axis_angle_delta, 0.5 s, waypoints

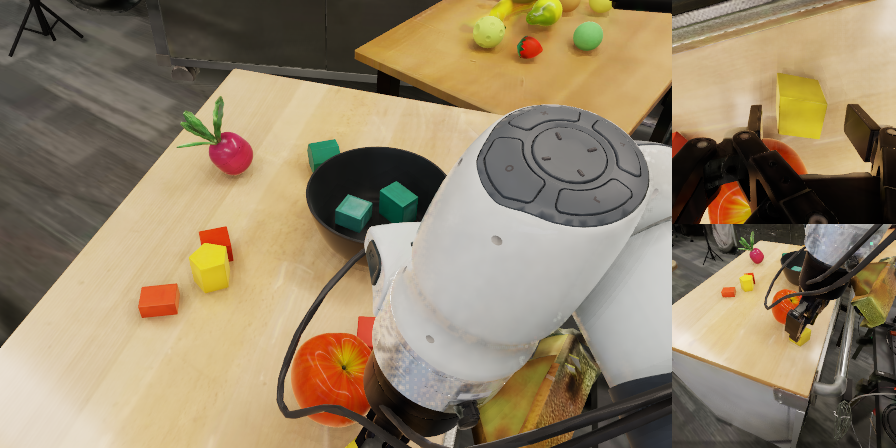R 429 182 44, 20 -6 -98, 30 95 0, 60. Camera 389 438 549, 20 -69 -69, -96 -28 0

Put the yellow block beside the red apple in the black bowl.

position: -0.2 -0.1 -1.1; rotation: 0.98 0.14 -0.12 0.2; gripper: 5.9
